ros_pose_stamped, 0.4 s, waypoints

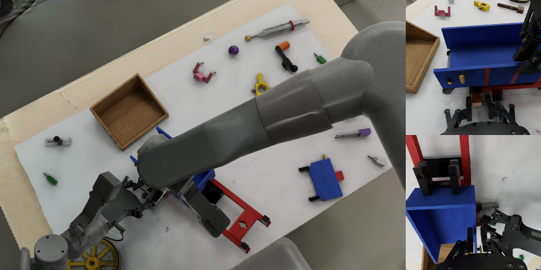R 396 30 105, 10 3 -99, -34 94 0, 12. L 433 71 29, 24 -84 -49, -93 -34 12, 21. Camera 189 64 1038, 27 -16 -95, -51 -86 0
right_pose: {position: {x: 0.3959, y: 0.0298, z: 0.1049}, orientation: {x: -0.172, y: 0.984, z: 0.008, w: 0.054}}
right_gripper: {position: 0.0119}
left_pose: {position: {x: 0.4328, y: 0.0714, z: 0.0292}, orientation: {x: 0.723, y: -0.473, z: 0.380, w: 0.329}}
left_gripper: {position: 0.0215}

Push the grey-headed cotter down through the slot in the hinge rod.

right_pose: {position: {x: 0.3923, y: 0.0167, z: 0.1305}, orientation: {x: -0.149, y: 0.986, z: 0.019, w: 0.072}}
right_gripper: {position: 0.0252}
left_pose: {position: {x: 0.4278, y: 0.0901, z: 0.0392}, orientation: {x: 0.725, y: -0.473, z: 0.379, w: 0.329}}
left_gripper: {position: 0.0209}
